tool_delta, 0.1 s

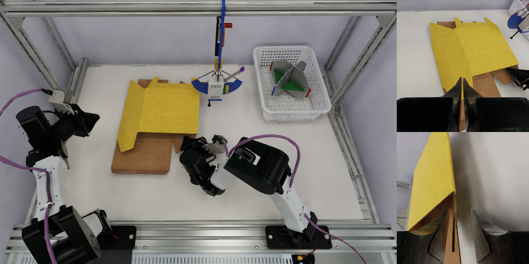R -40 911 508, -4 23 97, 60 78 -16, 31. L -329 722 493, 40 26 88, 90 -26 -34, 0. Camera 954, -1 86 51, 100 1 0

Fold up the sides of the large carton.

R492491512503497502499 L500500500500500500501
